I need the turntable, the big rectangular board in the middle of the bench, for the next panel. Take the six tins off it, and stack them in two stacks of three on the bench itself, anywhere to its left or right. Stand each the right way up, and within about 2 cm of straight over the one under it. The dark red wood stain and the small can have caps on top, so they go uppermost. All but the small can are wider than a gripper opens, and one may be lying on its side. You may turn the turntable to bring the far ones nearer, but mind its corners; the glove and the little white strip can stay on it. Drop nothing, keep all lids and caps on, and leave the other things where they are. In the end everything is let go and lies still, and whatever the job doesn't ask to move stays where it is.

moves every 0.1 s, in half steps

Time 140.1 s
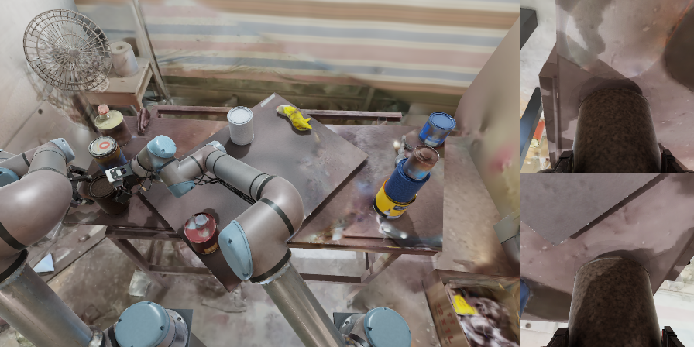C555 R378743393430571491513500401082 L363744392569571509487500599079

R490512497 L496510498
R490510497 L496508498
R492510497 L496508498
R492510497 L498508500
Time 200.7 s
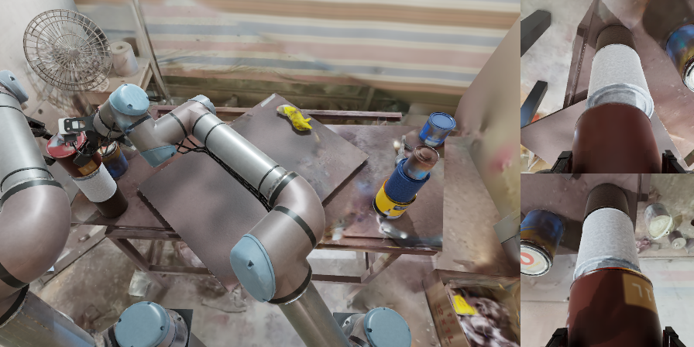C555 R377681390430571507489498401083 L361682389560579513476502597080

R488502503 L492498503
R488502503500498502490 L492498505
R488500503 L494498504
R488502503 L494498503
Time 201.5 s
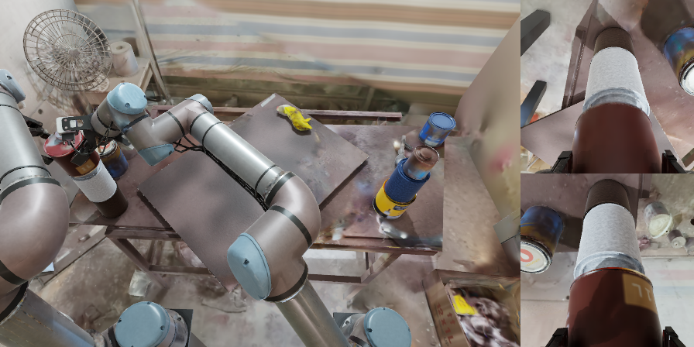C555 R375681390430571506489498401083 L359682390560579514476502597080

R488502503500498500490 L494498503
R490502501 L494498503
R492502501 L496498502
R494502501
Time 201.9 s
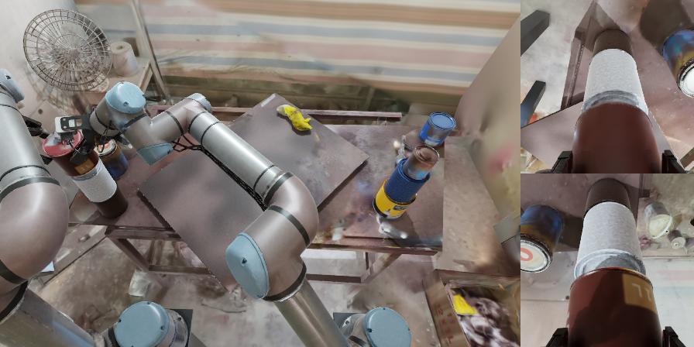C555 R374681391430571506490498401083 L358682390559579514475502597080

R494502501
R496502500
R496502498
R496502498
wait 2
R496506500 L502504500
R498512500 L502510502
R498516500 L502514502
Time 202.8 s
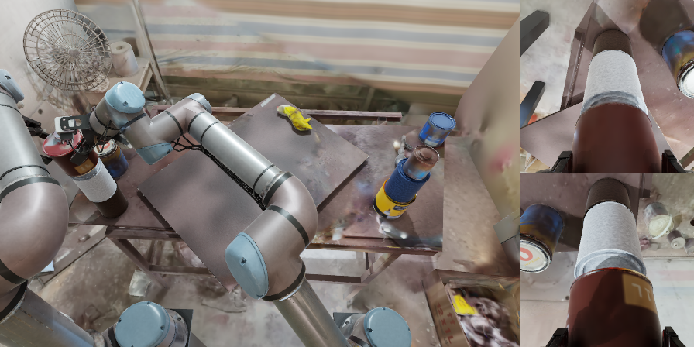C555 R374682391430571506490498401083 L358682390559579514475502597080

R498520500 L502518502
R498520500 L502518502
R498518500 L504516502
R500516500 L504514502
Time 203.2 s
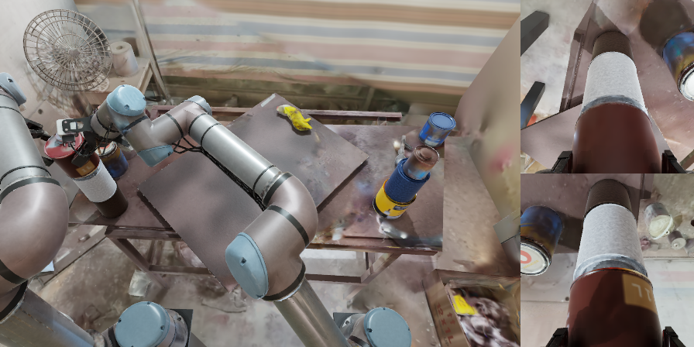C555 R374684391430571506490498401083 L358684390559579514475501597080

R500516500 L504512500
R500514500 L504510502
R500512500 L504510502
R500510500 L504508502
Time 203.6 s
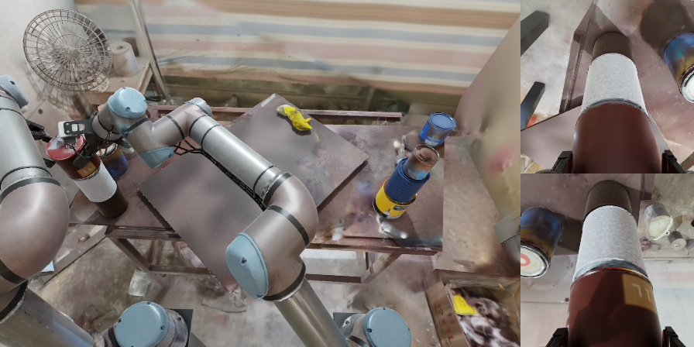C555 R374686391430571506490498401083 L358686390559579514475502597080

R500510500 L504508502
R500510500 L504506502
R500508500 L504506502
R500508500 L504506500
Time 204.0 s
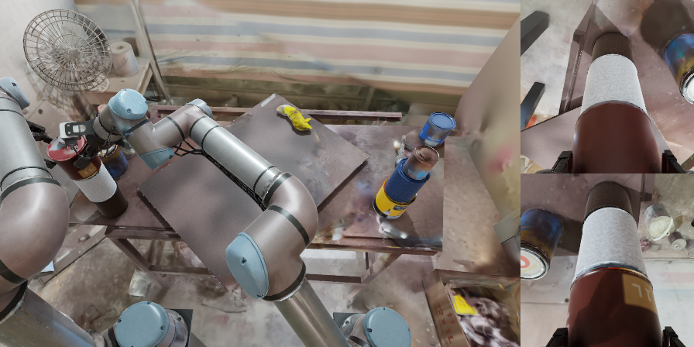C555 R374687391430571506490498401083 L358687390559579514475502597080

R500508500 L504506500
R500508500 L504506500
R500508500 L502506502
R500506500 L502504502
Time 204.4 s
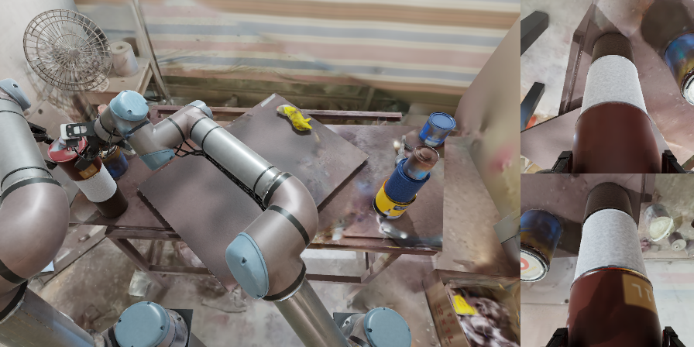C555 R374688391430571506490498401083 L358688390559579514475502597080

R500506500 L502504502
R498506498 L502506500
R498506498 L502504500
R498506498 L502504500
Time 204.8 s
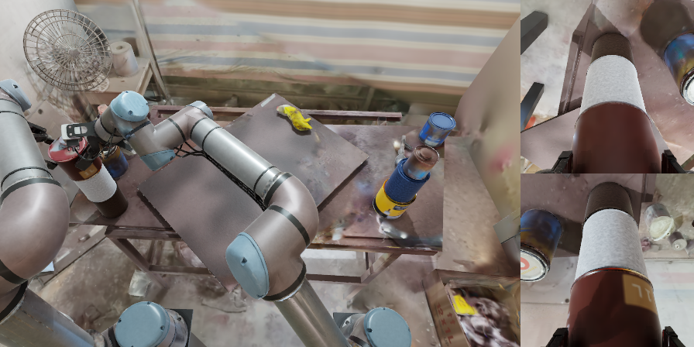C555 R374688391430571506490498401083 L358688390559579514475501597080

R498506498 L502504500
R498506498 L504504500
R498504498 L504502500
R498504498 L504502500
R498504498 L504502500
R498504498 L504502500
R510502497500498500514 L492500497498500498514
R522500494500498500505 L479498494498500498508
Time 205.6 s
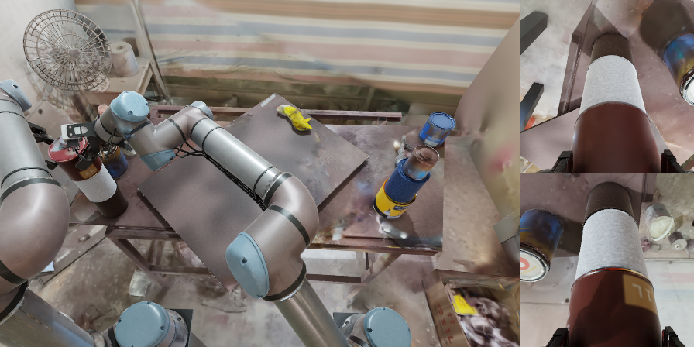C555 R375688391430571506490499401082 L358688390559579514475501597079

R522500494500498500505 L479498494498500498508
R553470489500498500506 L447468488497500512510
R581440487500500500509 L418440483496500524507
R609412485 L390412477493500535500
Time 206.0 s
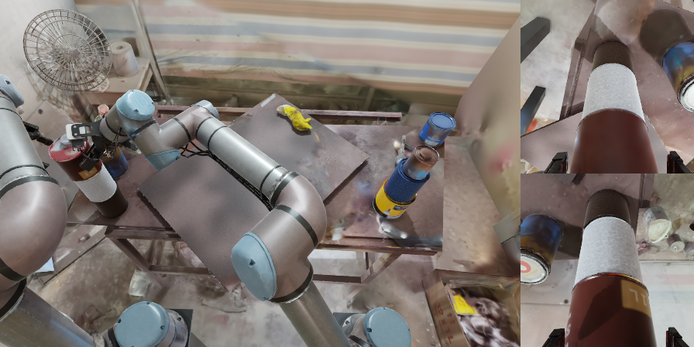C555 R380685390430571506491499400087 L353686389556581513475502597087

R627394479 L371394471491500541500
R603414483 L396414477493500533500
R573440488 L426438482494500525500
R542466492 L457464490497500514500
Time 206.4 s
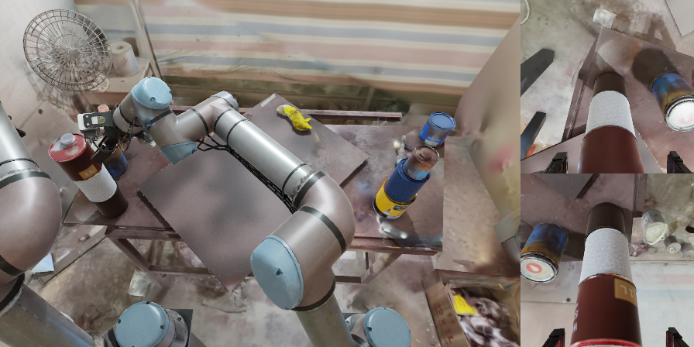C555 R392675388430571506490499400087 L340675386544589511475501597087

R522484496 L479482494499500508500
R510494499 L490492497
R504498502 L496496498
hold
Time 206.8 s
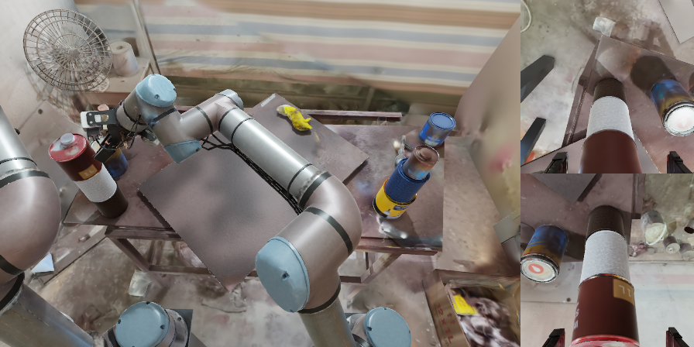C555 R395673387430571506490499400087 L338674386542590510475501597087

R498504502
R496504500
R496504500
R496504500
R496504500
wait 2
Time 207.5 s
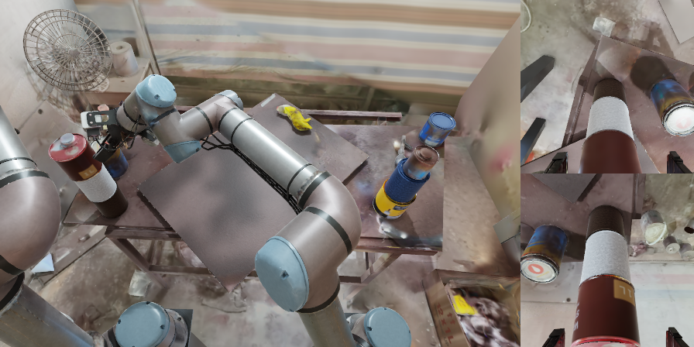C555 R394673387430571506490498400087 L338674386542590510475501597087

hold
hold
hold
hold
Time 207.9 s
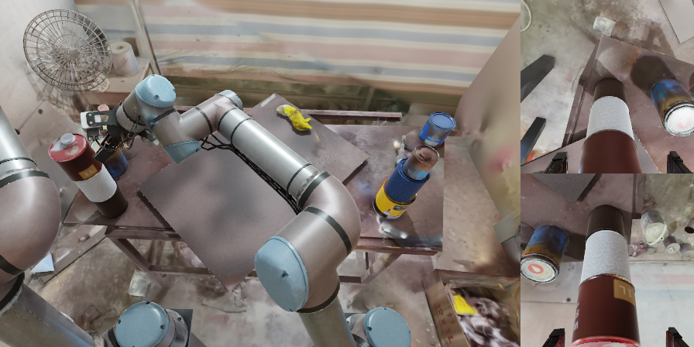C555 R394673387430571506490499400087 L338674386542590510475501597087

hold
hold
hold
hold
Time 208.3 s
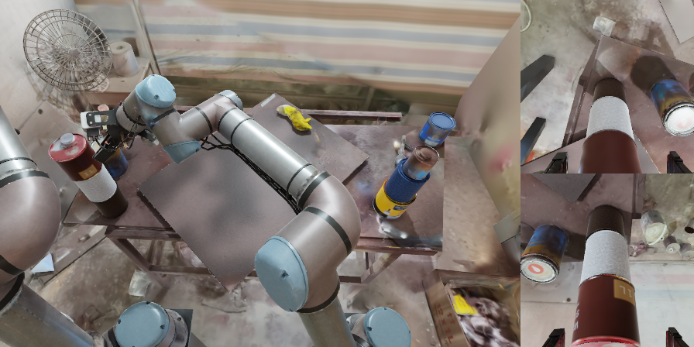C555 R394673387430571506490499400087 L338674386542590510475501597087

hold
hold
hold
hold
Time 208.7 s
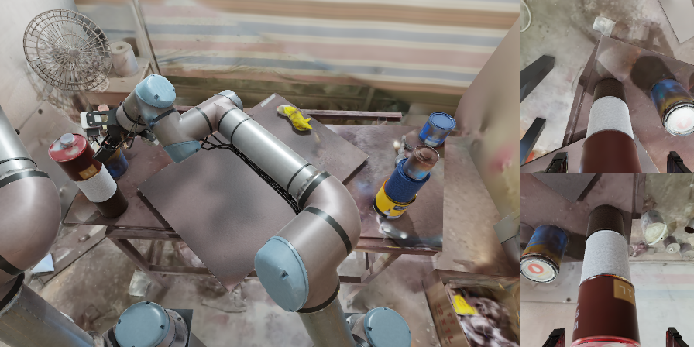C555 R394673387430571506490499400087 L338674386542590510475501597087

done
